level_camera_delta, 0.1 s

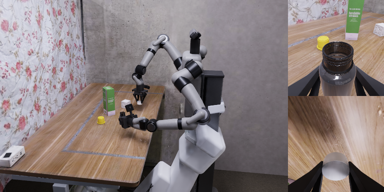R -31 753 1946, -3 100 -1, 85 1 -53, 36. L -132 746 1629, -59 14 80, 80 -1 60, 46. Camera 836, 0 34 94, 100 0 0

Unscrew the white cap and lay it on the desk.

R506521505502503497494 L493508486500499500494
